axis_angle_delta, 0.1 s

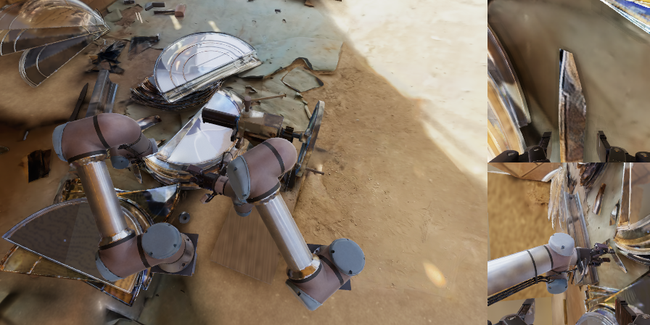R 331 315 328, 33 92 -23, -8 -21 -97, 88. L 497 707 27, 0 0 -100, -46 89 0, 52. Camera -185 34 1357, 50 2 -87, 8 -100 2

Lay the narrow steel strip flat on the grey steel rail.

right position: 0.0 0.0 0.0; gripper: 8.7
left position: 0.0 0.0 -0.3; rotation: 0.02 0.49 -0.87 0.1; gripper: 5.3
